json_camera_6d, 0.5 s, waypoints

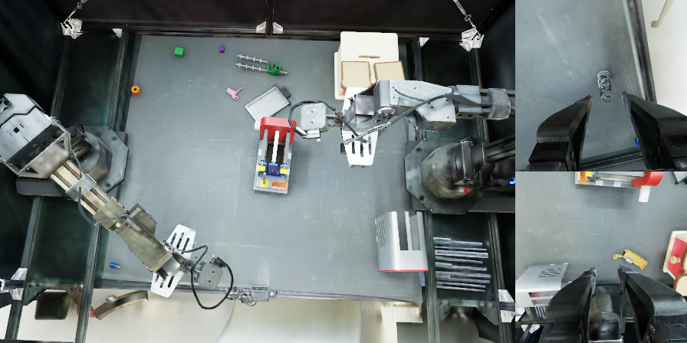R 185 -57 817, -8 25 96, 5 -97 26, 24. L -189 215 946, 1 26 96, -34 91 -25, 34. Camera 1035, -1 -26 -97
{"right": {"position": [0.185, -0.057, 0.817], "rotation": [-0.996, -0.065, -0.066, 0.046, -0.965, 0.257], "gripper": 0.024}, "left": {"position": [-0.189, 0.215, 0.946], "rotation": [0.939, 0.330, -0.099, -0.345, 0.906, -0.246], "gripper": 0.034}}

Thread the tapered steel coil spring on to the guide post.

{"right": {"position": [0.185, -0.056, 0.817], "rotation": [-0.996, -0.064, -0.067, 0.045, -0.965, 0.257], "gripper": 0.024}, "left": {"position": [-0.190, 0.217, 0.956], "rotation": [0.939, 0.329, -0.100, -0.343, 0.906, -0.246], "gripper": 0.035}}
